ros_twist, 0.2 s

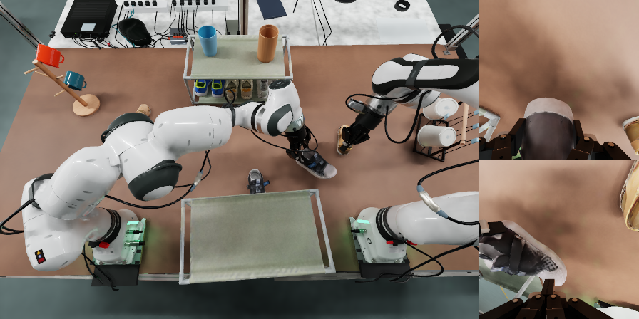R 285 -387 161, -48 38 -79, -5 -91 -41, 0. L 285 -241 100, -32 -39 -86, 78 -63 0, 58. Camera -50 18 932, 35 1 -94, -1 -100 -1

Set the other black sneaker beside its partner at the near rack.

right_twist: {linear: {x: 0.000, y: 0.000, z: 0.000}, angular: {x: 0.00, y: 0.00, z: 0.00}}
right_gripper: {position: 0.000}
left_twist: {linear: {x: 0.000, y: 0.000, z: 0.000}, angular: {x: 0.00, y: 0.00, z: 0.00}}
left_gripper: {position: 0.018}
